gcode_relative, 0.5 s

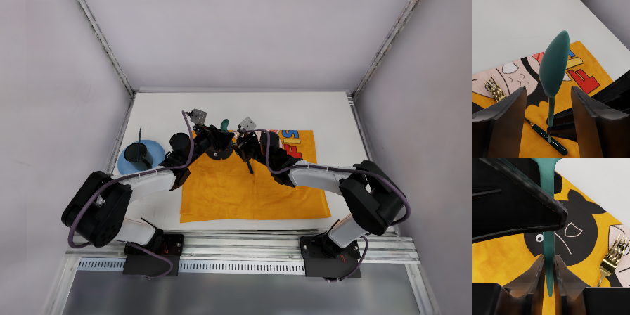R 333 31 154, 62 74 -25, 77 -64 0, 8. L 353 60 204, 77 -64 -2, -57 -70 43, 42. Camera -111 15 850, 49 1 -87, 2 -100 0

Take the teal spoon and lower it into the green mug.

T1 G91 G1 X-0.2 Y0.5 Z0.5 A0.0 B-0.1 C0.2 S0.0
T2 G91 G1 X-0.8 Y-1.0 Z0.5 A-0.3 B0.1 C-0.3 S0.0
